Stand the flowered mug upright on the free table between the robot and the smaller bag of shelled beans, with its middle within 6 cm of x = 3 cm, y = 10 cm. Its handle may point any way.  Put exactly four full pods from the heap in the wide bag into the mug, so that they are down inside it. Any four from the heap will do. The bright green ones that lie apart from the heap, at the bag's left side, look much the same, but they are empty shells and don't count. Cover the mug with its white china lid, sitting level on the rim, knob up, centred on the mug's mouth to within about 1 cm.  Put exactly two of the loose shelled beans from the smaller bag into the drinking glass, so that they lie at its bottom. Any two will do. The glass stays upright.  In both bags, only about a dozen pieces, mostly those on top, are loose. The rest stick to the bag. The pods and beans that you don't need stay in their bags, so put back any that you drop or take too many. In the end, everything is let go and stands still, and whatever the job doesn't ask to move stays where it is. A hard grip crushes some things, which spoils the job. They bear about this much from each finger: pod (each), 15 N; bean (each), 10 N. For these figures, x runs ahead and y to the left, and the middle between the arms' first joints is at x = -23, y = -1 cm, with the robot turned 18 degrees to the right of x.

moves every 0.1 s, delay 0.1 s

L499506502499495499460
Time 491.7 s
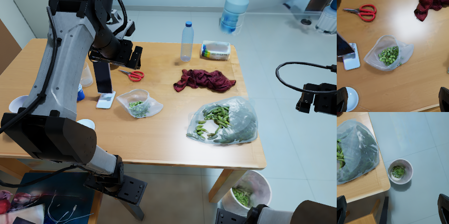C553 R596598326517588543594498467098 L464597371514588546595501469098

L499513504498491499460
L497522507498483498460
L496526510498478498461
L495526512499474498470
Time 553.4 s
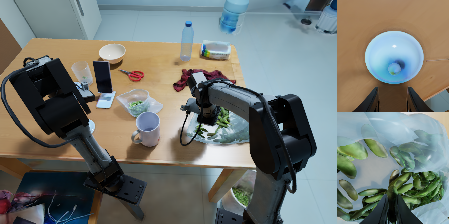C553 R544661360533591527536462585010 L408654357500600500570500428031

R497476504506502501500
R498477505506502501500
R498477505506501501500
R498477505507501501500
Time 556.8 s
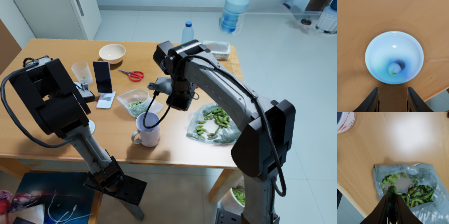C553 R508631352507597521540477589010 L408654357500600500570500428031

R459504482490500510500
R461504484491500510500
R469503488492501508500
R474503489493501507500
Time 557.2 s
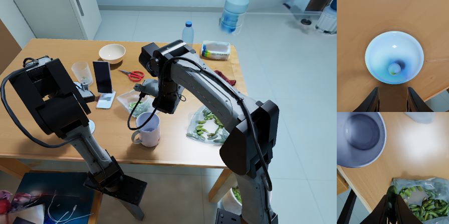C553 R496631348499599516541486590010 L408654357500600500570500428031

R478503491494501506500
R479503491494500505500
R480503492495500505500
R484503494495500504500
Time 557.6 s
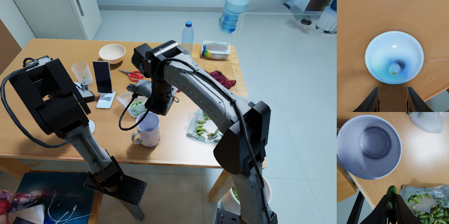C553 R491631346495599513542490590010 L408654357500600500570500428031

R487504494496500503500
R487503496496500502500
R486503495497500502500
R486503496497500502500
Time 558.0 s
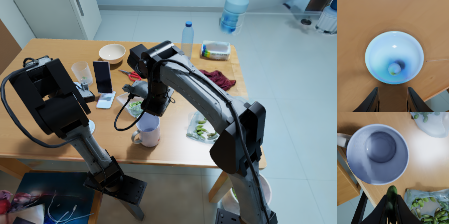C553 R488631345494599513542491590010 L408654357500600500570500428031

R489504495497500501500
R491503497497500501500
R492503497497500501500
R494504498497500501500
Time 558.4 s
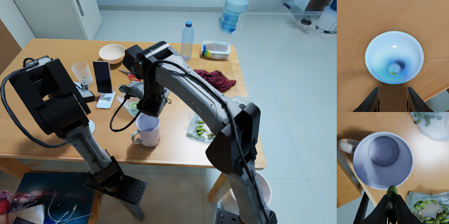C553 R486631344493599512542492590010 L408654357500600500570500428031

R495504498497500501500
R495504498497499501500
R495504498
R495504498
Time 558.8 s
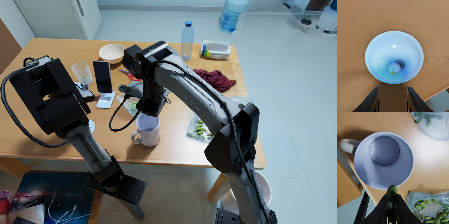C553 R486631344494599512542492590010 L408654357500600500570500428031

R496503498
R497502498
R498500499
hold
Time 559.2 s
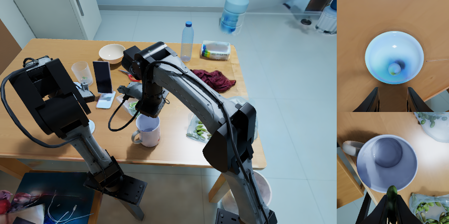C553 R485632344493599509542495590010 L408654357500600500570500428031

hold
hold
hold
R493509503
R485518506499500499500
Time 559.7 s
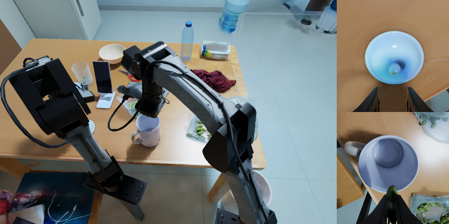C553 R484632344492599509542495591010 L408654357500600500570500428031

R483530506498501498500
R485538506496501496500
R493540503495502495500
R497541503495502495500
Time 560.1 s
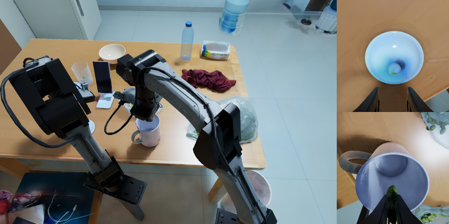C553 R480643345497600504541497591010 L408654357500600500570500428031

R499538502496502496500
R500537501496502496500
R500527501497502497506
R500516502499501498506
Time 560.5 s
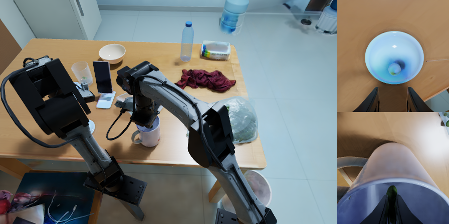C553 R479653345501600500541500591011 L408654357500600500570500428031

R500507501
R501503500
R501503500
R501503500
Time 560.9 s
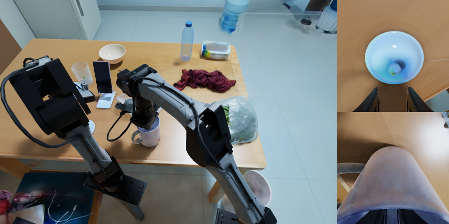C553 R479655346501600500541500591014 L408654357500600500570500428031

R502487499502501502500
R502472499504501504500
R503450500507501507500
R504427501511501511500
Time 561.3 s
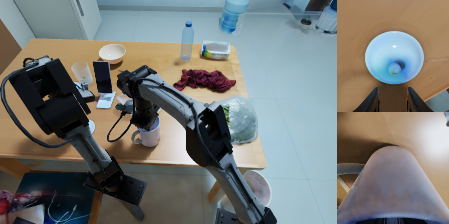C553 R479655346501600500542500591014 L408654357500600500570500428031

R518428504512501507500
R531439507512502502500
R544462508510502496509
R553482510508503491509
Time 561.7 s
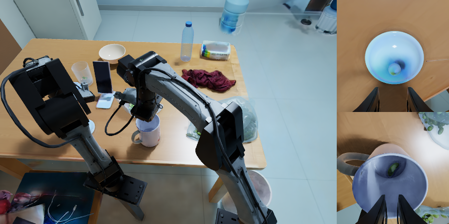C553 R483638345496599510543493590019 L408654357500600500570500428031

R555491512507502490505
R551488515509501491500
R548485516511501492500
R548485516512500492500
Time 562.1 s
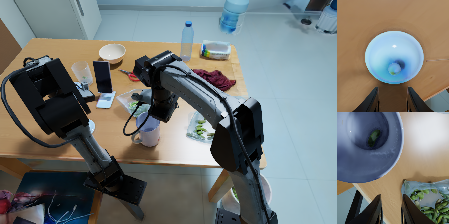C553 R500641347509599510545487588023 L408654357500600500570500428031

R548488516512500492494
R549491516511500492494
R548495517511500491500
R547497517511500491500
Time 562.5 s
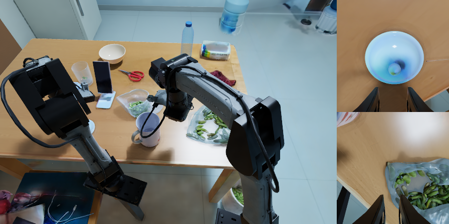C553 R514643349519597514545479587018 L408654357500600500570500428031

R546498517512500491500
R546498517512500491500
R546497518512500491500
R546497518512500490500
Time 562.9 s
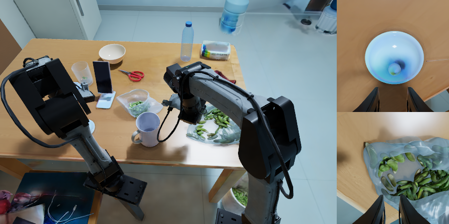C553 R528648350529594518543471585018 L408654357500600500570500428031

R545499518512500490500
R541499517512500490500
R531495516511500493500
R523496517510499495500
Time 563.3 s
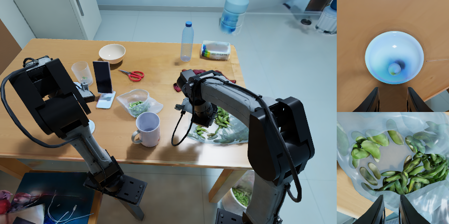C553 R540653352538590521541463583018 L408654357500600500570500428031

R517496516509499498500
R516498514507499499500
R514497512506499499500
R512495511506499499500
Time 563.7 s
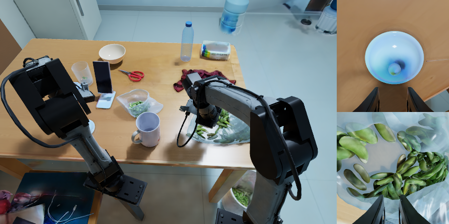C553 R544657355538589524541460582018 L408654357500600500570500428031

R510495509505499499500
R510496508504500498500
R510497508504500498500
R509497506504500498500
